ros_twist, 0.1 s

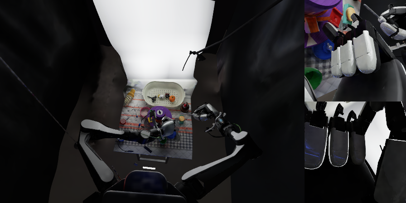R 454 -276 110, 16 98 -13, -95 18 24, 14, tips 36 90 69, 38 51 74, 22 74 7, 37 72 -7, 50 71 -23. L 389 -60 94, 48 14 -87, 28 -96 0, 31, tips 24 -99 79, 24 -42 80, 19 -76 9, 34 -74 0, 49 -77 -18. Camera -94 -8 1162, 52 1 -86, 4 -100 1

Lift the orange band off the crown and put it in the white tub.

right_twist: {linear: {x: 0.000, y: 0.000, z: 0.000}, angular: {x: 0.00, y: 0.00, z: 0.00}}
right_gripper: {position: 0.000}
right_thumb: {thumb_x: 0.000, thumb_y: 0.000, thumb_z: 0.000}
right_index: {index_x: 0.000, index_y: 0.000, index_z: 0.000}
right_middle: {middle_x: 0.000, middle_y: 0.000, middle_z: 0.000}
right_ring: {ring_x: 0.000, ring_y: 0.000, ring_z: 0.000}
right_little: {little_x: 0.000, little_y: 0.000, little_z: 0.000}
left_twist: {linear: {x: -0.002, y: 0.001, z: 0.004}, angular: {x: 0.00, y: 0.00, z: 0.00}}
left_gripper: {position: 0.000}
left_thumb: {thumb_x: 0.005, thumb_y: 0.051, thumb_z: -0.015}
left_index: {index_x: 0.003, index_y: -0.043, index_z: -0.016}
left_middle: {middle_x: 0.000, middle_y: 0.000, middle_z: 0.000}
left_ring: {ring_x: 0.000, ring_y: 0.000, ring_z: 0.000}
left_little: {little_x: 0.000, little_y: 0.000, little_z: 0.000}
